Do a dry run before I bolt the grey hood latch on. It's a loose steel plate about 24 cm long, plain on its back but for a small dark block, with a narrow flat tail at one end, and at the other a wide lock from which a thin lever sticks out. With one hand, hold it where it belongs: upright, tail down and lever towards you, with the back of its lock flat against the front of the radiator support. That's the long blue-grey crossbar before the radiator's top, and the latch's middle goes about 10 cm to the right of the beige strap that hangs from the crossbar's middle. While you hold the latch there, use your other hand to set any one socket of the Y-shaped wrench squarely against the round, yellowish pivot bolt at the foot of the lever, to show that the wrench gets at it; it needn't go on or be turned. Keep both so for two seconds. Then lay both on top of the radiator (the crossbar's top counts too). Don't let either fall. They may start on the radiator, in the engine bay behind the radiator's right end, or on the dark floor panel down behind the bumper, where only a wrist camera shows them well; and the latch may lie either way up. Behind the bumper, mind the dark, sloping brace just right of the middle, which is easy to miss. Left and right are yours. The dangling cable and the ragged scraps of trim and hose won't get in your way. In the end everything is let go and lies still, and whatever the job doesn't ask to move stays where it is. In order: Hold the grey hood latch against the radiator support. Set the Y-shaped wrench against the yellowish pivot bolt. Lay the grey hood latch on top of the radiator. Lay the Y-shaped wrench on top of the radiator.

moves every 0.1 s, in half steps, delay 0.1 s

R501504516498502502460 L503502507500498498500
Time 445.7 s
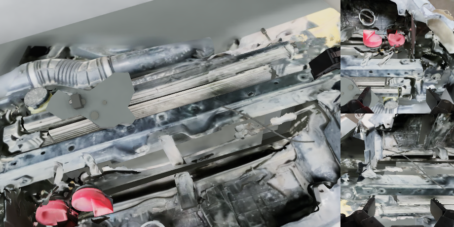C549 R564611361485588545404498472087 L390603314488586551403501476088

R505506533495502505460 L506504511503496496500
R508518574490506509460 L514508525505492493500
R509528605486510512465 L519514534506488491500
R506542631482514513480 L521516542506484487500
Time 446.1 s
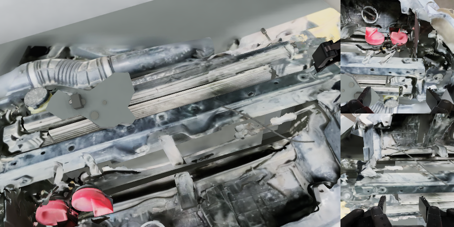C549 R565613370483589541404493475051 L391604317489585552404504473088

R505544637482516513489 L523518544506484487500
R501548640482516509500 L525518547507484485500
R499548640483518507500 L527518547505484485500
R499548640483520503500 L524520549505480485500
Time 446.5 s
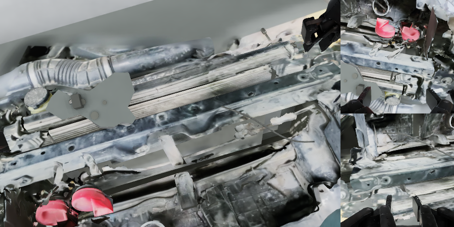C549 R566621395480592532402484486036 L396607325491583554408514464088

R501546642486522502500 L526520551505480485500
R499548642486524500500 L525522555505478483500
R499548642486528498500 L527522557505476481500
R499552642485532495500 L532524562506474479500
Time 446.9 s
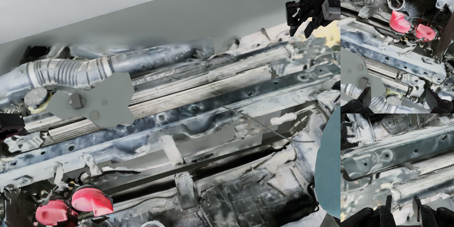C549 R566630420483595526402482502036 L400610335493583556416525452088

R499554640485534493500 L533526566506472479500
R498564633485536491500 L536528573504468476500
R497570629488538490500 L538528577504466474500
R495582625488542488500 L541528582507464473500
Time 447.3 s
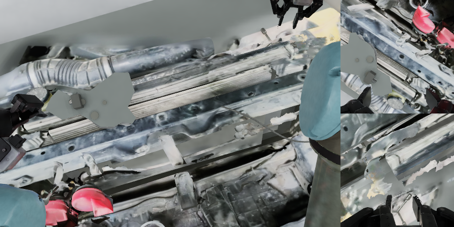C549 R566641446493598520404488525036 L406615347494582557431538439088

R494588621490546488500 L543528584509462471500
R493594614494548487500 L543530582509462473500
R495596613498550488500 L543528580508462477500
R496596607504548487500 L539528571507466481500
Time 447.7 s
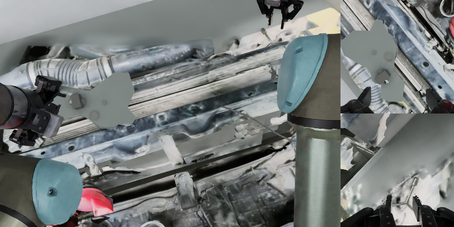C549 R565656468506599515415497553036 L414621362494580560455551427088

R497594605508548487500 L537526567507468485500
R495572576508536489500 L527520547506478491500
R497550554507526493500 L521512532503484494500
R498522522503510496500 L508504513503494496500
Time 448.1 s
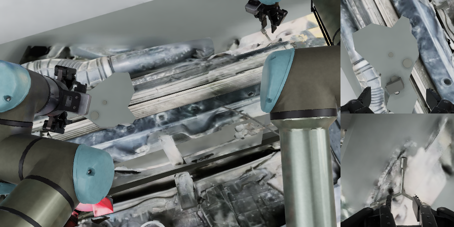C549 R565671485517597516432500574036 L420625373490578561473557422088

R498510510 L505502507
hold
hold
hold
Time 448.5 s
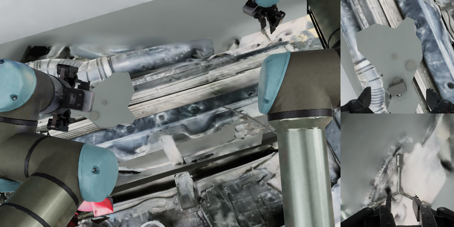C549 R565673487519597516435500576036 L421626374490578562475558423088

R500514500 L497510508
R502526500 L495518515498500502500
R504554501502500502500 L490540533496500501500
R506572501 L486554544494498501500
R506578501 L485562550
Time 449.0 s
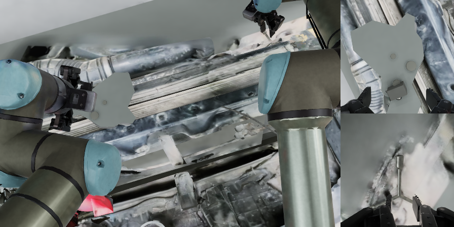C549 R565680487518597516435500576036 L420631378489579560475557421088

R506566503 L488558547496500501500
R506554503 L492544535
R506538503 L493534527
R504522503 L495518515
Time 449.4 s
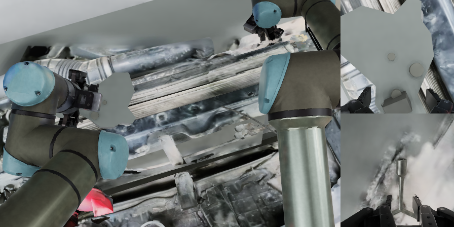C549 R566691488518597517435499576036 L418641385488580558475554420088

R504518501 L496514512
R502512500 L499504506500500498460
R502510500 L499502504500500498460
R502506500500500500464 L500498502500500500460
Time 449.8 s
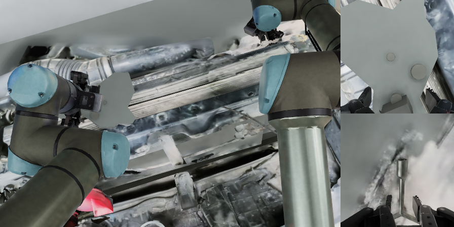C549 R566694488518597517435499576036 L417643387489580558475555420079

R502504500500500500464 L500500502500500500460
R500502500500500500464 L500500502500500500460
R500500500500500500480 L500500500500500500460
R500500500500500500492
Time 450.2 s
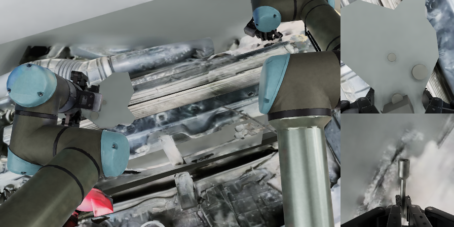C549 R566694488518597517434499576008 L417643387489580558475555420072

R502500500500500500491
R502500500500500500491
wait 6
L500496500
L500492500
R500496500 L500472498
R500492500 L503452496
R498468500 L504422490
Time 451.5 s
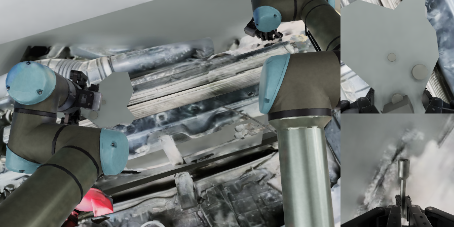C549 R567694488518597517434499576009 L417641387489581558475554420072

R498446500 L504410487
R496418499 L504420487
R496406497 L504444490
R496418497 L503472496
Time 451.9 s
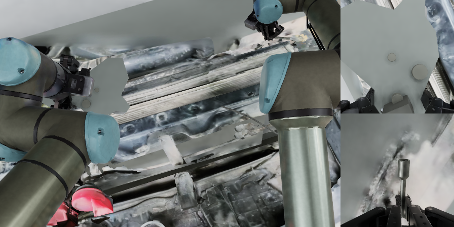C549 R567687487518597516434500576009 L417628385489581558475554420072

R494440499 L502484500
R496470499 L502494500
R496484501 L502496500
R498494500 L500496500
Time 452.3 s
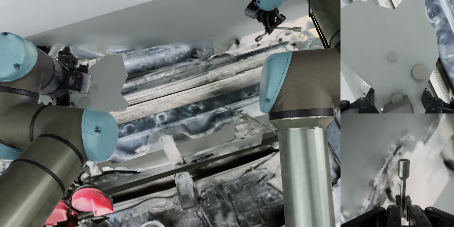C549 R566676487518597516435499576009 L418625384489581558475554420072

R498494500
R498496500
R498496500
R498496500
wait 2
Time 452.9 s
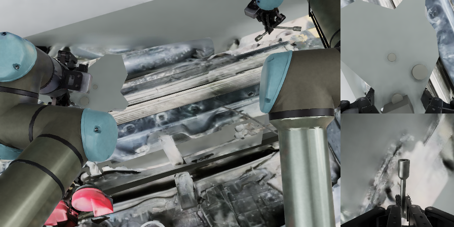C549 R566675487518597517434499576009 L418625384489580558475555420072

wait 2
R489488492500498500491 L502500498498502502490
R478474484500494500491 L507498495496506501490
R452442461500486498491 L516498489489516502490
R432418444498482498491 L525494484486524502490
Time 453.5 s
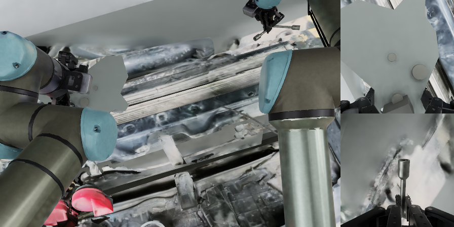C549 R563672485518597517433499574009 L418625383490582557473553419072

R417402425499478496491 L526494476481530503490
R418402419499478496491 L527494472481532503490
R420406410499474496491 L530494468479534503490
R420406406498474498491 L530494466480536501490
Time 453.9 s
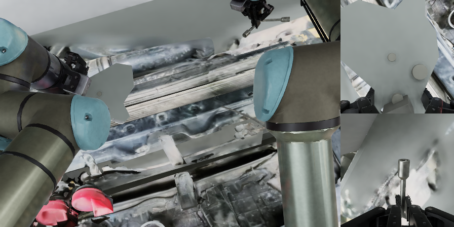C549 R549655472518597519423501564009 L423625379498588548457543421072

R422416398500472498491 L533498461478542500490
R421422393502472500491 L532504457476546500490
R419432389508468501491 L534510455472554499490
R418438387510466504491 L532516455470560497490
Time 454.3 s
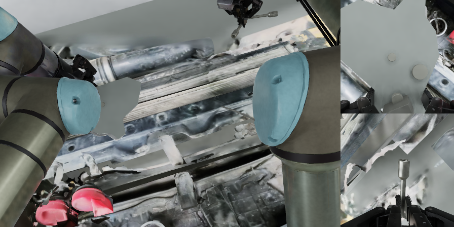C549 R534640453515596522413502549009 L429625371509594533436531430072

R414448384513464506491 L527520462468560499490
R412452386515464509491 L519520471468558499490
R410460384515464509491 L513516482469552501490
R410462384515464509491 L511512486470548499490
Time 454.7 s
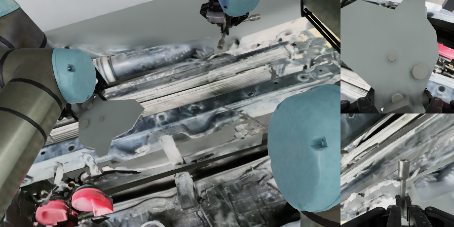C549 R518630431505594533404495528009 L434628365518598508414520453072

R409474379513464504491 L511508486470542499490
R406484381514462502491 L511506486468540499490
R402510384514458498491 L515506480466540496490
R401526390515454496491 L520506477463542492490
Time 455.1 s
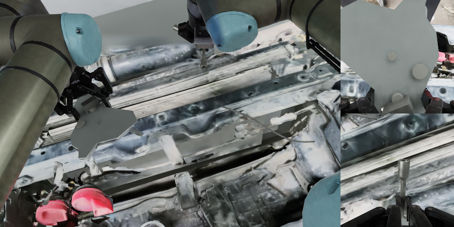C549 R503626412495592540401491507009 L435629362518597487405514472072

R400554404515452492491 L527510470462542487490
R403568415516452490491 L530510468460540483490
R423580438513462492491 L525508474468530485490
R444578456511472494491 L519506481476520488490
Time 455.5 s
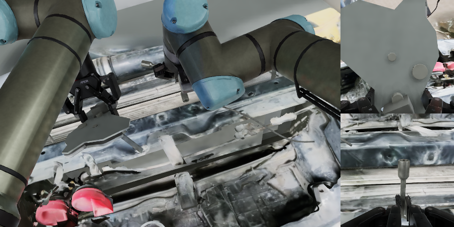C549 R483636392484587546404496474009 L440631356518588457402518497072

R475564482507486497491 L512504490487510494490
R489552492502494498491 L507502495494506497490
R500532500
R500524502
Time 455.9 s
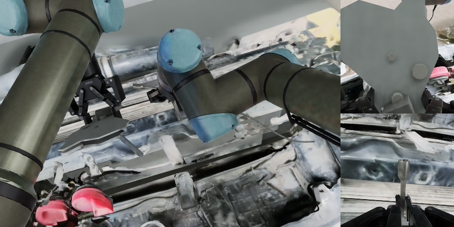C549 R478646387481586548406499465009 L442631355519584449403523502072

R500514502500500500537
R500510502500500500537
R500506500500500498537
R500504500498500498526
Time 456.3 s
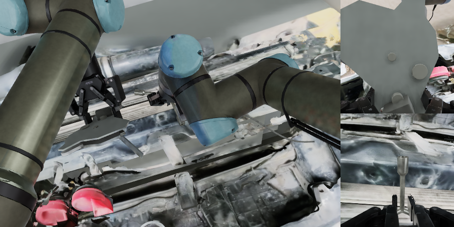C549 R478648387481586548406499465025 L442631355518584449403523502072

R500500498498500500514
R502494500
R504476488504498503500
R506460477506496501500
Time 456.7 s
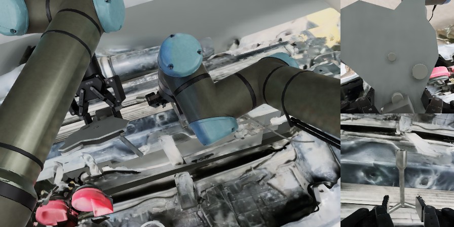C549 R478648387481586547406499465046 L442631355518584449403523502072

R504458452521482510500
R503468436532472514500
R512486417547466522500
R519496412552468527500
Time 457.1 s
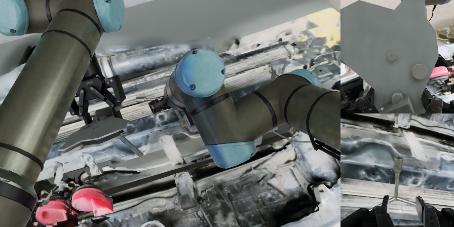C549 R479641378470576557412499453046 L442631355518584449403523502072

R522510402553476535500
R519514400550482541500
R505510383541488547500
R495502371536488551500
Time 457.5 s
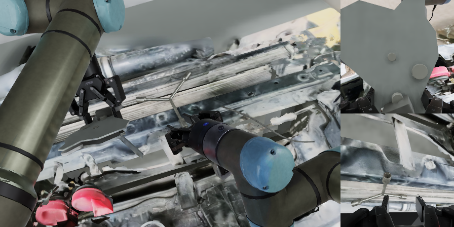C549 R482642359446544571420498440046 L442631354518584449403523502072

R478482366526488553500
R469468369521486554500
R447460402511482557500
R435464440503482555500
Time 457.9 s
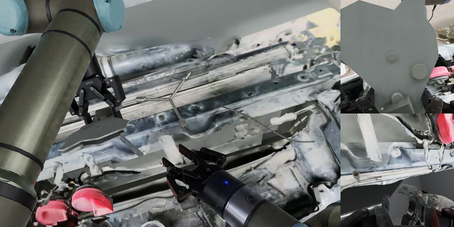C549 R478637335430510571428482432046 L442631355518584449403523502072

R436476485497486542500
R449486504497492528500
R474498512498498510500
R489500504
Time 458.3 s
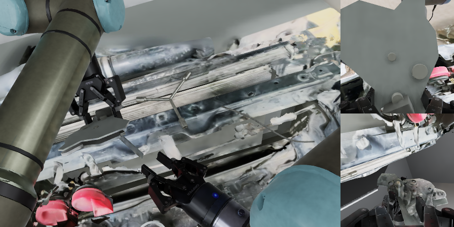C549 R468633331425492565440466427046 L442631355518584449403523502072

hold
hold
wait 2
R492502511
R485502520
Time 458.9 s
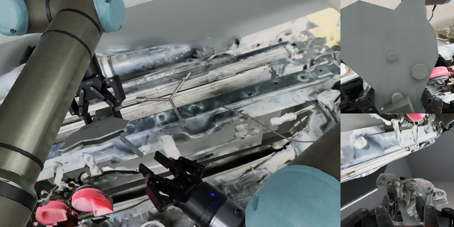C549 R467633332425492565441465427046 L442631355518584449403523502072

R465502539502498498500
R451504551
R444502554
R449500548502500498500
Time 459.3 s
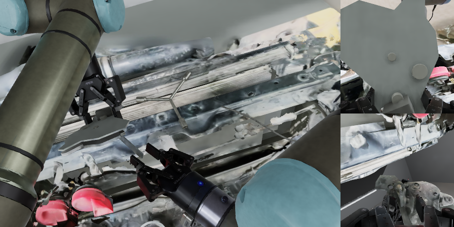C549 R460633339424492565441467427046 L442631355518584449403523502072

R462496536
R469498527
R484498513500500500460
R488500510500500500460
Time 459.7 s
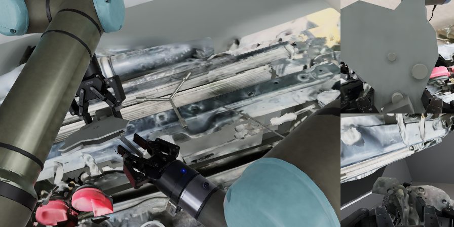C549 R454633345424492565441468426046 L442631355518584449403523502072

R495500503500500500460
R497500504500500500470
R500500500500500500485
R500500502500500500494
